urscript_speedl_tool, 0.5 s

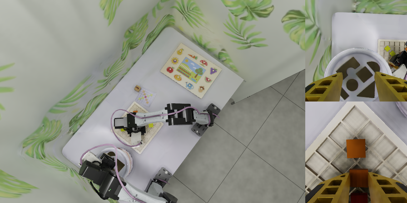R -89 1328 53, 3 94 -33, -99 -1 -12, 25. L -235 1059 -85, -36 90 25, 57 0 82, 48. Camera 1352, 0 98 18, 100 0 0

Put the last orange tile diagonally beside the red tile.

speedl(in_tool([0.005, -0.001, -0.056, -0.13, 0.01, 0.10]), a=5) # right
rq_move(128) # right
speedl(in_tool([0.000, 0.000, 0.000, 0.00, 0.00, 0.00]), a=5) # left
rq_move(125) # left
